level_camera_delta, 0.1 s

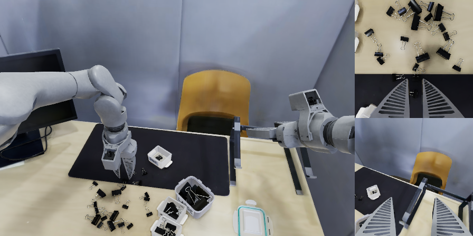R 274 510 552, -26 64 72, 94 0 33, 88. L -162 755 560, 1 100 3, -99 1 12, 28. Camera 800, 2 65 76, 100 -3 0

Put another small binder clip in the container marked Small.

R500500500500500500502 L499517501500500501501
